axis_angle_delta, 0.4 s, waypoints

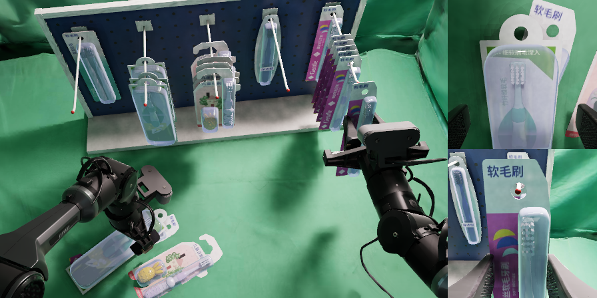R 403 -214 260, 97 10 -23, 10 -99 0, 40. L 294 204 44, -1 1 -100, -76 -65 0, 89. Camera -8 4 908, 49 2 -87, 0 -100 -2

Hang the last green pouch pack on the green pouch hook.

right position: 0.0 0.0 0.0; rotation: 0.89 -0.23 -0.38 0.1; gripper: 2.9
left position: 0.0 -0.1 -1.4; rotation: 0.34 -0.89 -0.32 0.7; gripper: 8.8
